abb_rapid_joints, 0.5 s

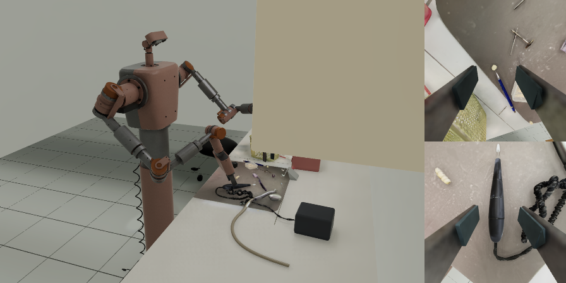R joints 145 -80 -143 -88 44 93 19, 467 -85 51, 30 23 -92, 60 -80 0, 54. L joints -134 -90 133 -70 -29 104 -7, 582 231 61, 1 0 -100, -57 -82 0, 51. Camera 941 -1680 859, -32 88 -34, 94 34 0
T_ROB_R: MoveAbsJ [145.5,-79.7,-142.6,-88.4,43.7,92.5,19.3], vmax, fine, tool0;
T_ROB_R: g_MoveTo 54.1;
T_ROB_L: MoveAbsJ [-134.2,-90.1,132.8,-70.3,-29.2,103.5,-6.8], vmax, fine, tool0;
T_ROB_L: g_MoveTo 50.8;

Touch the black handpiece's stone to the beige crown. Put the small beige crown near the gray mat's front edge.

T_ROB_R: MoveAbsJ [144.4,-81.5,-142.4,-84.2,42.4,92.4,17.0], vmax, fine, tool0;
T_ROB_R: g_MoveTo 48.5;
T_ROB_L: MoveAbsJ [-133.2,-90.0,133.4,-67.3,-28.5,100.1,-6.0], vmax, fine, tool0;
T_ROB_L: g_MoveTo 25.9;
